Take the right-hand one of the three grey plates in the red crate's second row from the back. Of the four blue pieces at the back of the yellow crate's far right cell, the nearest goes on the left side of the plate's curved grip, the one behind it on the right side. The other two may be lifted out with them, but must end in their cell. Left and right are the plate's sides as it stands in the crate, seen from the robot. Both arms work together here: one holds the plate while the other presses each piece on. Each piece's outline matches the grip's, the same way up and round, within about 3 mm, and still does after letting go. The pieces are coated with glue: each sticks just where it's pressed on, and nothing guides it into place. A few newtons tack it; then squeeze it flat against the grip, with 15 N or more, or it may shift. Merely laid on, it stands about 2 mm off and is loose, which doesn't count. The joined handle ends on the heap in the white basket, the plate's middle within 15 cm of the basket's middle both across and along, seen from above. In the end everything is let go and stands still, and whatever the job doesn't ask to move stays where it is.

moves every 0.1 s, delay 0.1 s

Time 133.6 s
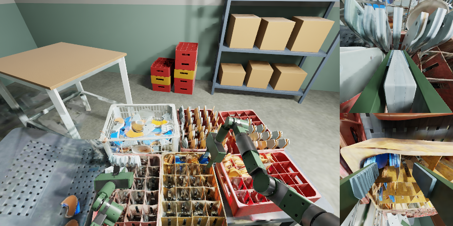C539 R550706390476597491506492400061e572625313 L437698373501559581600497502012e416664233 E500537

R497500495500499500500
R498501495
R499501495
R500500496
hold
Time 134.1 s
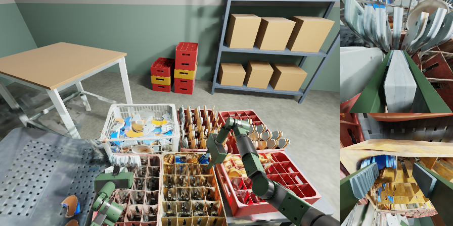C539 R551706388476597491506492400061e571627311 L437698373501559581600497502012e417664233 E500537

hold
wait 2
R500494502 L502489497503500500490
R501488504501501499500 L504477494506500500490
R500492506505501495484 L502473493508500500490
R498498507508501492484 L500473492509499500490
